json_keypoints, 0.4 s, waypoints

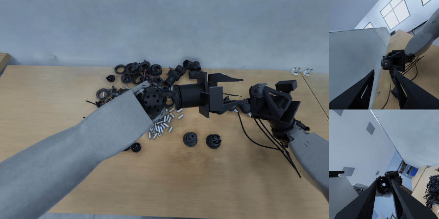R 469 -102 244, 30 73 62, 42 48 -77, 35. L 454 -39 260, 18 -98 1, -81 -15 -57, 47. Base. Head 0 62. Camera 247 121 573, 42 4 -91, 8 -100 -1
{"right": {"points": [433.3, -189.7, 169.4, 457.2, -115.8, 264.9, 480.3, -89.0, 222.4]}, "left": {"points": [432.6, 79.2, 258.8, 426.9, -44.1, 241.3, 481.1, -33.8, 279.6]}, "base": [0.0, 0.0, 0.000], "head": [0.000, 1.089]}

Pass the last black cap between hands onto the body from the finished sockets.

{"right": {"points": [424.1, -181.9, 171.4, 451.1, -109.2, 265.6, 468.6, -86.2, 232.6]}, "left": {"points": [432.6, 79.3, 258.4, 427.0, -43.9, 240.8, 480.8, -33.7, 278.8]}, "head": [0.000, 1.090]}
